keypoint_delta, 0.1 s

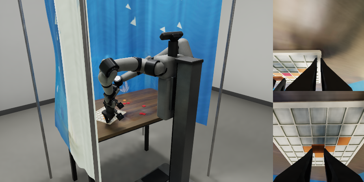R -207 682 1419, -17 98 11, -50 1 -87, 24. L -204 702 1296, -22 97 13, -50 0 -87, 7. Camera 719, 0 34 94, 100 0 0

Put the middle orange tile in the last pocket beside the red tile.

R501505498497499495503499505 L500500500502500504497500496
